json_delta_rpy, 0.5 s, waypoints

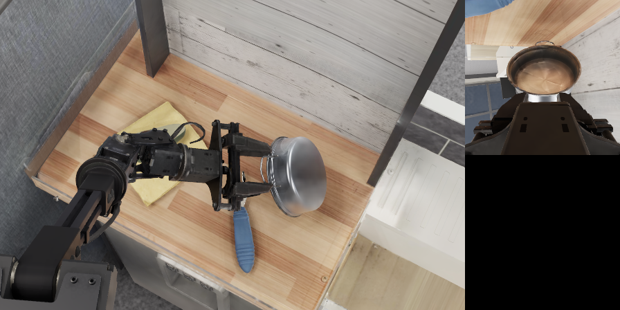R 302 -28 118, 51 -74 -43, 86 49 17, 34. Camera 31 -142 843, 35 19 -92, 48 -88 0

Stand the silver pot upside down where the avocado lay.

{"arm": {"position": {"x": 28.0, "y": -30.3, "z": -10.0}, "rotation": {"roll": -6.5, "pitch": 6.9, "yaw": 9.1}, "grip": 0.00}}
